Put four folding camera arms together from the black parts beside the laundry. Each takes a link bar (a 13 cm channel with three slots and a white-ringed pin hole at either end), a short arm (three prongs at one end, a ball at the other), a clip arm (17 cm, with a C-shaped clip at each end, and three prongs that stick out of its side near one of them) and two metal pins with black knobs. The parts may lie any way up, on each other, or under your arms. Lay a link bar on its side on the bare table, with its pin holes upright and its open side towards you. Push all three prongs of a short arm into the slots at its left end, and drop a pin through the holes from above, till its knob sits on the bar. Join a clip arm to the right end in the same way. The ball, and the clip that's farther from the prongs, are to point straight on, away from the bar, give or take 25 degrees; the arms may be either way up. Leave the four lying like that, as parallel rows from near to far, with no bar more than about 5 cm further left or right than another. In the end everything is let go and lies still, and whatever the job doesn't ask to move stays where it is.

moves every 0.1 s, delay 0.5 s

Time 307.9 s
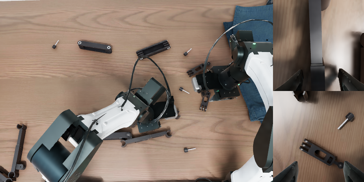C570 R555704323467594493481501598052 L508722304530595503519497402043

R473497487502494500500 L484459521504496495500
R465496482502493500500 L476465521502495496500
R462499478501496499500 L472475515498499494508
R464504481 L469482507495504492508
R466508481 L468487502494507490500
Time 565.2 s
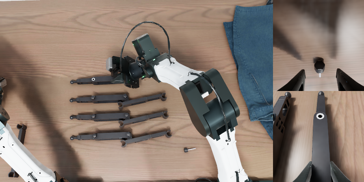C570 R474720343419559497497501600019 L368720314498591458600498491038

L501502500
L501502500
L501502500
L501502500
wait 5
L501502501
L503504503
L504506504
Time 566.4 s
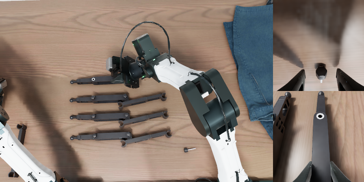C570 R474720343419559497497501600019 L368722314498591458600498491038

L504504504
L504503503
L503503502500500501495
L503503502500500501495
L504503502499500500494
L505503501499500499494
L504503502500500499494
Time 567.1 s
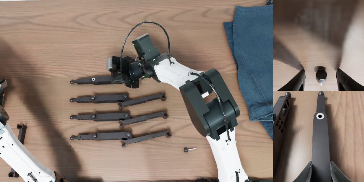C570 R474720343419559497497501600019 L368722314499591459600498492038

L504503501500500499494
L503503501500500499494
L503503501500500499494
L502503501500500499494
L502503501500500499494
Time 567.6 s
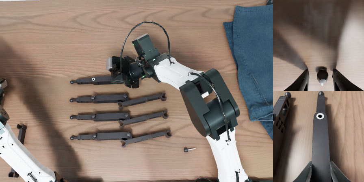C570 R474720343419559497497501600019 L368723314498591458600499492028

L501503501500500499494
L501503501500500500494
L501503501500500500495
L501502501500500500495
L501502500500500500495
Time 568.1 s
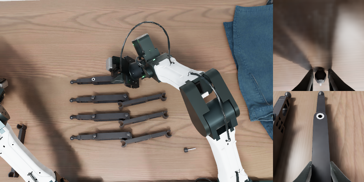C570 R474720343419559497497501600019 L369723314498591458600499491018

L501502501500500500495
L501502501500500500507
L500502501
L500502501
L499495502501500500500
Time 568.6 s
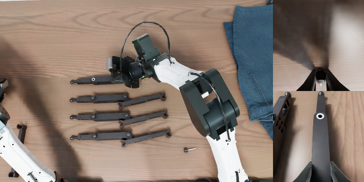C570 R474720343419559497497501600019 L369723314498591458600498491012

L497488503502500501500
L498477505503500502500
L497467507505500503500
L506456507507503500500
L513445509509506498500
L522441513514510494500
L528444516517513491500
L534453514517515487500
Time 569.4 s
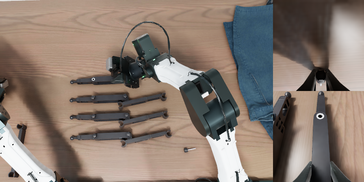C570 R474720343419559497497501600019 L369722314499591458600497492012

L538461512515516484500
L539469511515516483500
L539474512516516483500
L538475513517517483500
L537474515519517484500
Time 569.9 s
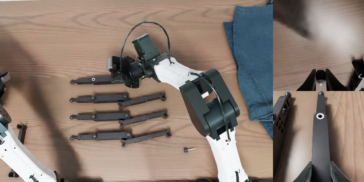C570 R474720343419559497497501600019 L377711317506594466598488485012

L537474517521517485500
L537473517522516485500
L537472517523516485500
L537472516523516485500
L537472517524516486500
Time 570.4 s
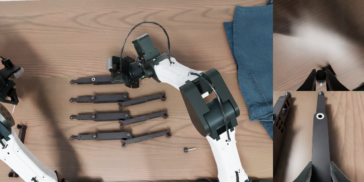C570 R474720343419559497497501600019 L393709319526593476588467468012

L538472517524516486500
L538471517525515486500
L538471517525514486500
L538470517526514486500
L539470516526514486500
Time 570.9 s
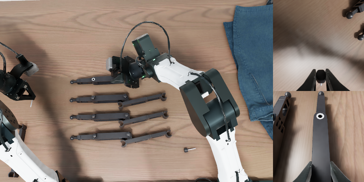C570 R474720343419559497497501600019 L408707324545589487573456447012

L539469516527513486500
L539469516528512486500
L539470515527512486500
L540471513526511485500
L540477514527511485500
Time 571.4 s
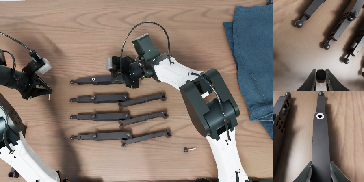C570 R474720343419559497497501600019 L422706328561579498554456428012

L539481514527510485500
L537483515526509485500
L532485513524508486500
L526486511520506488500
L520489511518505489500
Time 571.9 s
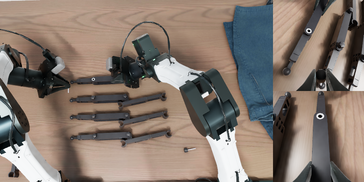C570 R474720343419559497497501600019 L438705332576565506535466413012

L516491511516503490500
L513492510515503491500
L512491508512503492500
L508490506510502494500
L504492506509501496500
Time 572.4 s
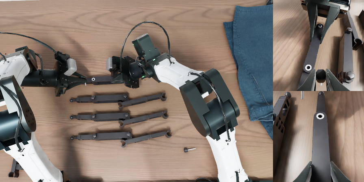C570 R474720343419559497497501600019 L451705337586549513522486404012

L502495505508501498500
L501497505507501499500
L500499504506501499500
L500497503506501500500
L500497502505501501500
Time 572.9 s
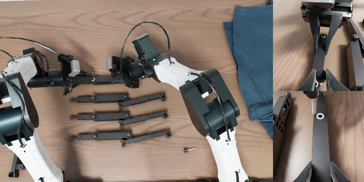C570 R474720343419559497497501600019 L455707340591539516519496402012

L499497501504501502500
L499497501503501502500
L499497501503501502500
L499497501503501502500
L499497501503501502500
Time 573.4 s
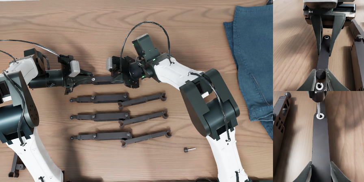C570 R474720343419559497497501600019 L455708341592535518520500402012

L499497501502501502500
L499497501
L499497502
L499497502
L499497502
L499497502
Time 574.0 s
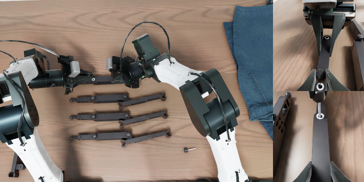C570 R474720343419559497497501600019 L455708341592535519519501402012

L498499501
L497499501500499500500
L497497501
L496496501
L497496501
L498497501
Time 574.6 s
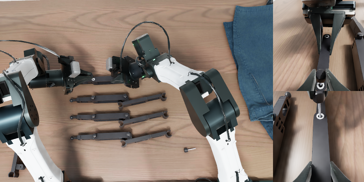C570 R474720343419559497497501600019 L455708341591537518519502402012

L499498501
L499499501
L500501501499499498500
L501503502
L500505502497499498500
L499508502496499497500
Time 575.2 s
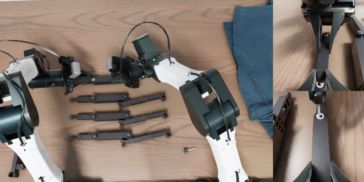C570 R474720343419559497497501600019 L455709341591537518518503402012

L499507502497499497500
L499506501497499497500
L499504501498499497500
L499503501498498497500
L499503501498498497500
L499503501498498497500
L500503500498499497500
L501502500498499497500
hold
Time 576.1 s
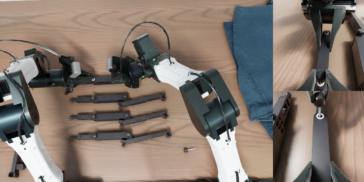C570 R474720343419559497497501600019 L455710341591538517518502402012

hold
hold
L500503501
L500508502498500499500
L499511502497500499500
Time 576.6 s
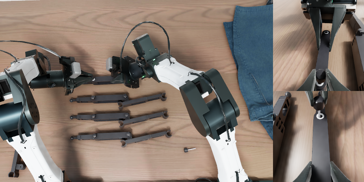C570 R474720343419559497497501600019 L455711341591537517518500402012

L499511502
L499506503
L498501502
L499501502500500500516
L499501502500500500516
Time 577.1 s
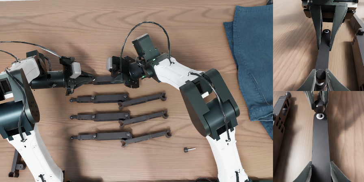C570 R474720343419559497497501600019 L455713342592536516519498402012

L499500502501500501509
L498499502
L499498502
L499498501
L493497500500498501500
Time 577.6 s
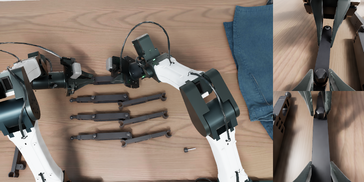C570 R474720343419559497497501600019 L455715342592535516519496402023

L488496499500496500500
L486496498500496500500
L487496497500496500500
L490495496501497501500
L491495495500497501500
L491494494500497501500
L491493494500497501500
L491492494501497501500
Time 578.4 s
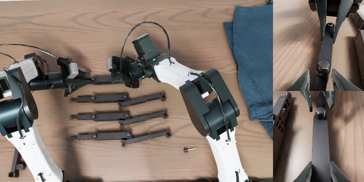C570 R474720343419559497497501600019 L452715342592535519522495403027

L494492495
L497492495
L499493496
L499493496
L499493496
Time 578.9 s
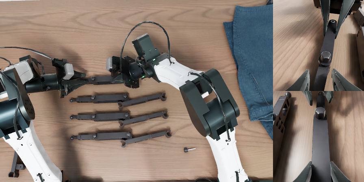C570 R474720343419559497497501600019 L448715342591535522526494404027

L499493496
L499494497
L499497498
hold
hold
hold
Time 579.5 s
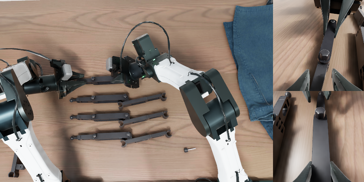C570 R474720343419559497497501600019 L447715341591535523527494404027

hold
hold
L497493502501500500500
L494487503502500501500
L491479505505499502500
